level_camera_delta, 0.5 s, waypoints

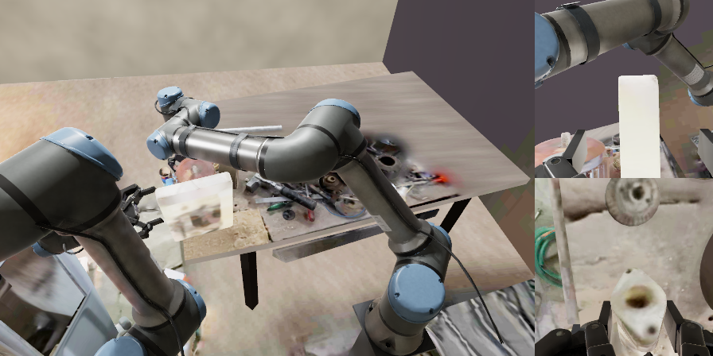R -255 858 826, 10 99 -13, 96 -6 26, 44. L -283 693 571, 94 -20 27, 32 27 -91, 88. Camera 953, 0 72 69, 100 0 0

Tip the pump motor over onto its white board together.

R500500500500500500461 L509498502500500500500
